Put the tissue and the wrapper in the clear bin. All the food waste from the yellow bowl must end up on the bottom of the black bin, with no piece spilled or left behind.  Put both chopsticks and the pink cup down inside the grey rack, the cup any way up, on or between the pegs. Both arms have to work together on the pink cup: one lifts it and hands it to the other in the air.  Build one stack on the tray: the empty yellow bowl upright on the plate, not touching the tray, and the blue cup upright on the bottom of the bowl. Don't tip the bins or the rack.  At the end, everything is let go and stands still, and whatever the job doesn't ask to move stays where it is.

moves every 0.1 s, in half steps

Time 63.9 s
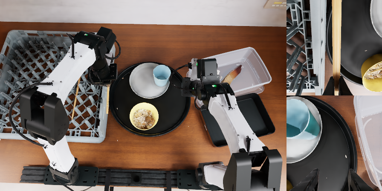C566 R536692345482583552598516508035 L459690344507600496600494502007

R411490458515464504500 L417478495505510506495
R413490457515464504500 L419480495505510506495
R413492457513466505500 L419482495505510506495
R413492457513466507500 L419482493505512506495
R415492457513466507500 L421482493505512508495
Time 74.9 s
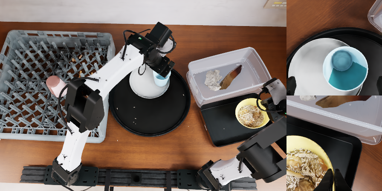C566 R608691326481584550586489550005 L512691368527591531576500436094

R529488507 L513534488496504502500
R529488507506500499497 L515536488496504502500
R529488507 L513540487494504503500
R523488507 L513530488496504502500
R517488506 L513526488496504502500
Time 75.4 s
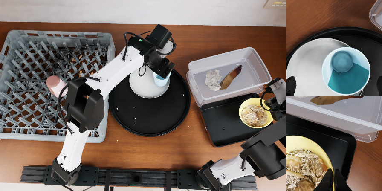C566 R611691326482584551586488550005 L512694368527591531576500436094

R513488507 L513524487496504502500
R513488507 L513522487496504502500
R513488507 L513520487496504502500
R513488505 L513518488496504502500
R513488505 L513518488
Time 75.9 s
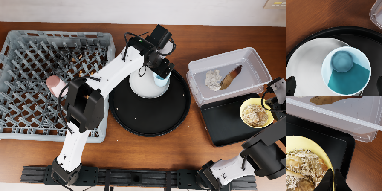C566 R612691326482584551586488550005 L512694368527591531576500435094

R509490505 L513518488
R505492506 L513518488
R505492506 L513518488
R505492506 L513516490
R505492506 L507516493
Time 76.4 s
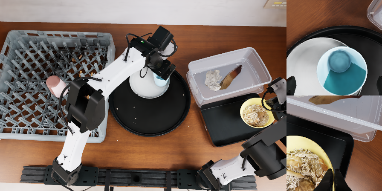C566 R612691326482584551586488550005 L513695367527591530576500434094

R505492506 L504512498
R505492506 L502504500
R504494504 L502504500
R502496502 L502504500
hold
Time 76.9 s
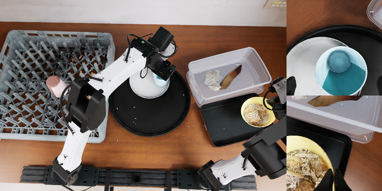C566 R613690327482583552586488550005 L513696367526592530575500434094

L502504500
L502504500
hold
hold
hold
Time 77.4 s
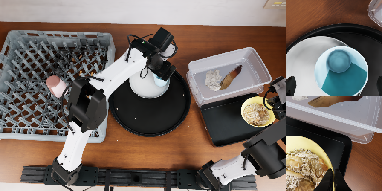C566 R612690327481583553586488550005 L513697367526592529575500434094

L502496500
L502496500
L502496500
R502500496500500486497 L506502499
R505498493499500472497 L508510499
R500500484498500460497 L512534499
R493496477497500452497 L514556500
R492494479494500450497 L505576493
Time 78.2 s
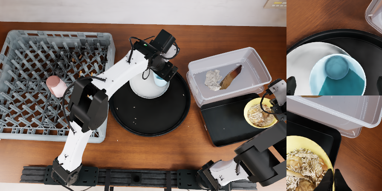C566 R615689326499583555582469549005 L516700368528591531575500433094

R488500481494500450497 L497586490494498505500
R488506483492502451497 L493560491494498505500
R488508481492504451497 L491532495
R486506481492504449497 L494512497500498500469
R488506481492506449497 L496508498500498500469
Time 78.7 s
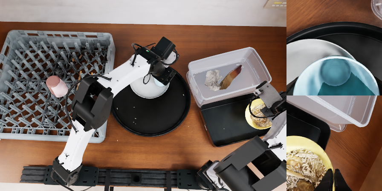C566 R614689326525578557566443549005 L516709367527592529574500433077

R486506481492506449497 L494508497500498500485
R486506479492506449497 L494508497498498500488
R483504478494508446497 L494500497498498500488
R483502478494508446497 L494492497498498500488
R483504476494510446497 L492466497
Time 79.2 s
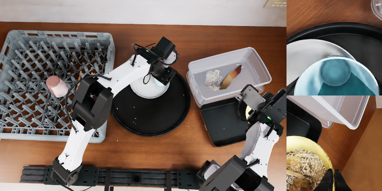C566 R609688327548564560543423548005 L516709366526592528574499433075

R485504476494512446497 L490440497
R487504471492512449497 L476420503
R489502471493514453497 L465406508507498493490
R493500471493514458497 L456402505509498493490
R493498471494514460497 L437396509511498489490
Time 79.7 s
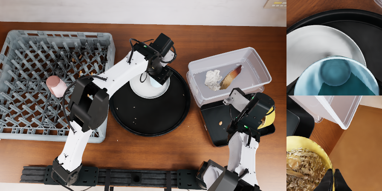C566 R605688327564548560520414547005 L511702364523594525574500433075

R491496471496514462497 L420404505511498489490
R487494473496512460497 L405426497507498493490
R493496473495512470497 L431448496506500495490
R495500470495512472497 L435452493505502493490
R495496472497512472497 L428450490505502493490
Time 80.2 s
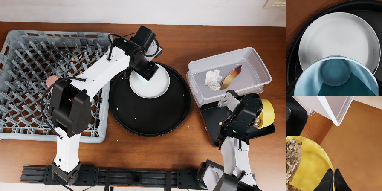C566 R602686327572534560503411546005 L496694364524594526575500434075

R489498473497512472497 L415444491505502493490
R493504473496512478497 L433442497507500493490
R495508472494512481497 L441448493507502493490
R495512472494512483497 L446458486505502493490
R493516475492510485497 L444462484504502496490
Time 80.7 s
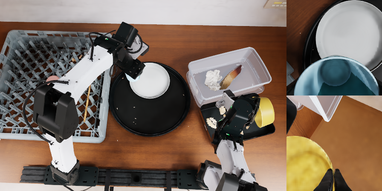C566 R601684327576524561493411544005 L485690364525593527575499434075

R495518474492510487497 L447458490506502495490
R495516474493510489497 L461460490506502495490
R495516476495510489497 L469464489505502493490
R495516476494510487497 L471468489503500494490
R495516476495510489497 L470470487504500496490
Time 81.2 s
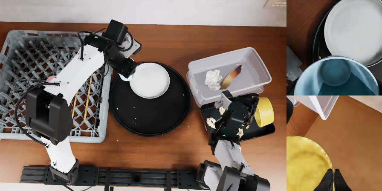C566 R599684327578518560486411544005 L478687363525593527575499434075

R493518475493508489497 L471468489506500495490
R493516475493508489497 L473468489506500495490
R493516475493508489497 L471468489506500495490
R495516474493510491497 L475470489504500496490
R497516474493510495497 L481472488504500496490
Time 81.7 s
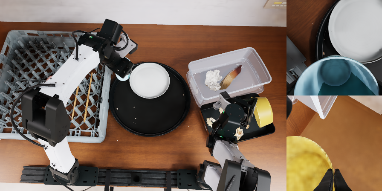C566 R598684327579514560481413545005 L475687363525593527574499433075

R499516474496510496497 L487472489505498493490
R499514476496508498497 L489472491505498493490
R499516476496508498497 L489472493505498493490
R500514478496508498497 L489472495505498493490
R500512478498508498497 L489472495506498495490
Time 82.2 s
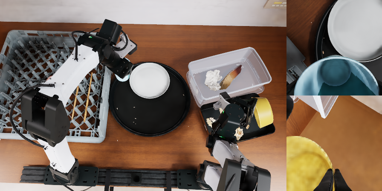C566 R598684326579514559481413545005 L474687362525593526574499433075

R500512478498508498497 L489472495506498495490
R500512478498508498497 L489472495506498495490
R499512476498508498497 L489472495506498495490
R499512476498508498497 L489472495506498495490
R499512476498508498497 L489472495506498495490
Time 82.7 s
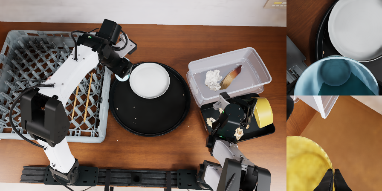C566 R598684326579514559481413546005 L474686363526593527574499433075

R499512476498508498497 L491476495506498495490
R499512476498508498497 L493486495
R499512476498508498497 L498498496
R498508482498506498497 L500504498
R499500490 L500504498
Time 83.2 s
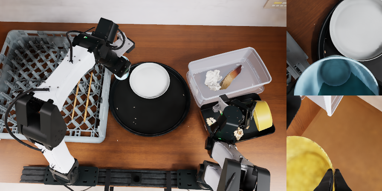C566 R598686324581515557482414548005 L473683362527592529575499434075

R499496494
R500496496 L500504500
R500496498
R500496498
R500496498
R500496498
R500496498
R500496498
R500496498
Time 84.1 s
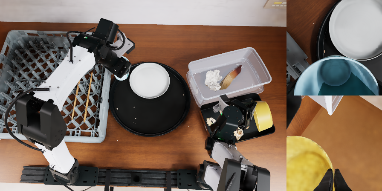C566 R598686324581514557482414548005 L473683362527592529575499434075

R500496498
R500496498
hold
hold
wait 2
R504494500501500506497
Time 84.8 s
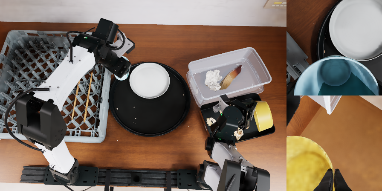C566 R598686323581515556482414548005 L473683362527592529575499434075

R508488501499500512497
R515470506504500520497
R522444518515500524497
R523432524521498528497
R519434526521496530497
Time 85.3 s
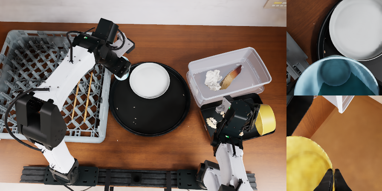C566 R601685321579530553495417555005 L473683362527592529575499434075

R507440525520496534497
R497440527518496536497
R473438525521498542497
R457438525521500546497
R440438525522502550497
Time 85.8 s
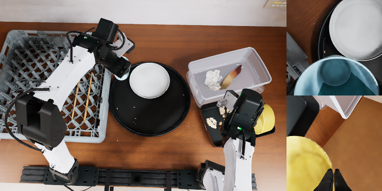C566 R597680321569552551517420558005 L473683362527592529575499434075

R429440530524504554497
R425442529524506556497
R425450529521508558497
R421458531517508559497
R417464533517508560497
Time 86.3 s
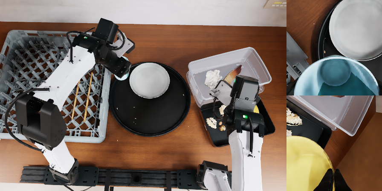C566 R582673323550571551544429556004 L473683362527592529575499434075

R414470538515508561497
R410478538513508561497
R406488545511506561497
R403494547507506562497
R426494539506506550497
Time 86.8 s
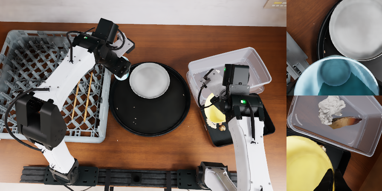C566 R567672328526582551565446553004 L473683362527592529575499434075

R426500542505506546497
R423506545503504546497
R423508547503504544497
R421510553503504544497
R422510559503504544497
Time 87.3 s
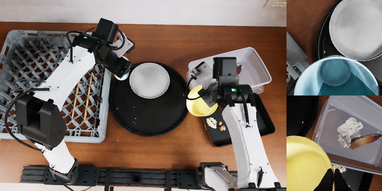C566 R554677336509586551577462552004 L473683362527592529575499434075

R418516562503504544497
R435510548502502536497
R437514545500502534497
R433520550500502534497
R424530559498502536497
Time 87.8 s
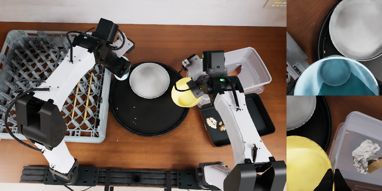C566 R543682346494585553583475550004 L473683362527592529575499434075

R438524543495502531497
R438526541495502531497
R433524550498500532497
R426532555496500535497
R438526541493500531497
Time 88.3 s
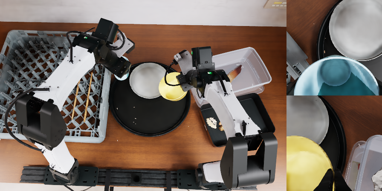C566 R534689354483584552586487550004 L473683362527592529575499434075

R436522543495500531497
R432518554500500534497
R422524561498500536497
R436520543493500531497
R436522541493498531497
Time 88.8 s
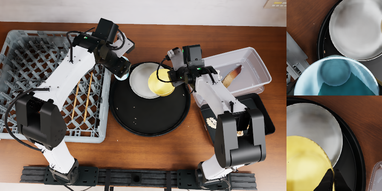C566 R524697363470581551587501549005 L473683362527592529575499434075

R431522550498498532497
R433524550497498530497
R440536537493498527497
R445540534495498523497
R453544529496498519497
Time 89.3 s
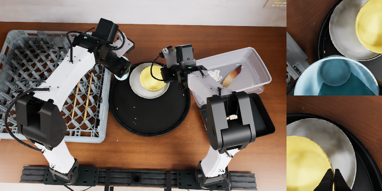C566 R515705370461576552586511549005 L473683362527592529575499434075

R458552523496498517497
R466554516495498513497
R470564505493498509497
R477554495491498507497
R483540488489498507497
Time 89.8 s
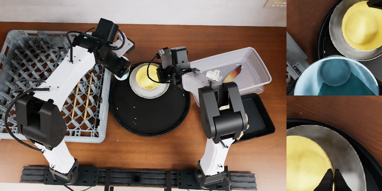C566 R511712375458573554586513549004 L473683362527592529575499434075

R487530487489498505525
R487530487489498505525
R488530487489498505517
R488528487491498505500
R488528487491498505500
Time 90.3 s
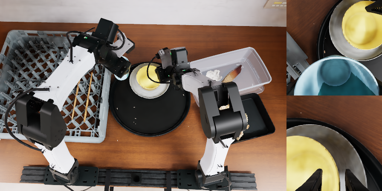C566 R511712375458573554586513549028 L473683362527592529575499434075

R488528487491498505500
R489520489491498505500
R489512489491498505500
R489490489491498505500
R489468489491498505500
R492438479494498503540
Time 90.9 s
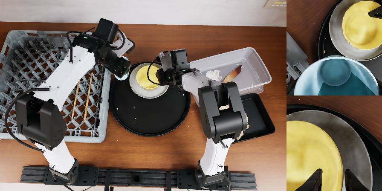C566 R512715370460578547587516547038 L473683362527592529575499434075

R491406473502496502540
R490404485508496503540
R497428470508498501527
R506458447500498496516
R512472424495498492500
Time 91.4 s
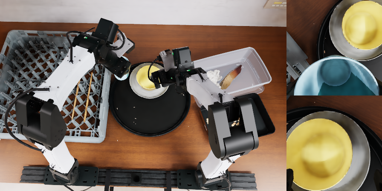C566 R513702362460579547586515548093 L473683362527592529575499434075

R513476416495498491500
R515478418495498489500
R515480418493498489500
R517482418495498489500 L506500499
R517482418495498489500 L512500501
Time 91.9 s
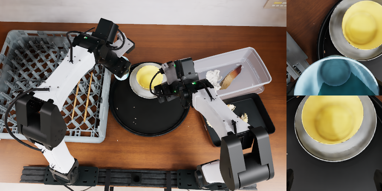C566 R516697343465584543587511549093 L473683362527592529575499434075

R519484417495498489500 L516500502
R517482420495498489500 L531500507
R519484417493498489500 L546500511
R519486419493498489500 L560500513
R519486419493500489500 L572504518
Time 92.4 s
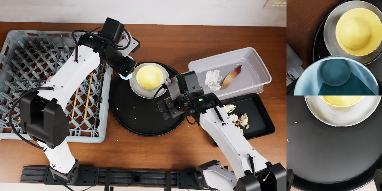C566 R520693325472588538586506551093 L480682362529591529574498433075

R517486420493500489500 L581508521
R517486422493502491500 L585508521
R518488430493504491500 L583518519498496504490
R515492440493504493500 L572522518498496504490
R513496452493504495500 L560526515498494504490
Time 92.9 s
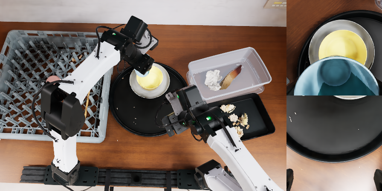C566 R524689310477591535585502552093 L496684366530591529574497432075

R510498461493506495500 L548524513499494506490
R507502473494506497500 L533518510501496506490
R505502477496504496500 L521522510500496504490
R508502479496504496500 L513526509
R505502477494504497500 L511530509
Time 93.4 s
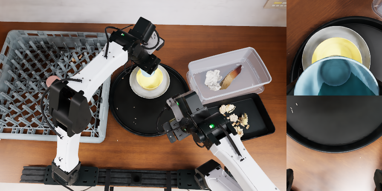C566 R525688305480592534585500552093 L501685367530591529574497433075

R506502481494504497500 L509538505499498506490
R504502481494504499500 L506546499497498508490
R504500483 L506552497497500508490
R504500483496502498500 L506552497495500509490
R502502486 L506546495495500509490
